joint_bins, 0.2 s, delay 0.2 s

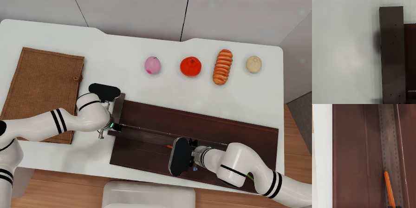R joints 33 90 44 116 -136 79 -11, 244 -109 85, 15 21 -97, 98 -13 12, 7. L joints -49 -95 -38 -76 -61 70 127, 302 164 23, 0 0 -100, -9 -100 -1, 32. Camera 177 -14 971, 24 3 -97, 11 -99 0

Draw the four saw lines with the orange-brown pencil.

155 159 132 94 123 130 135 0 128 128 128 128 128 128 128 0
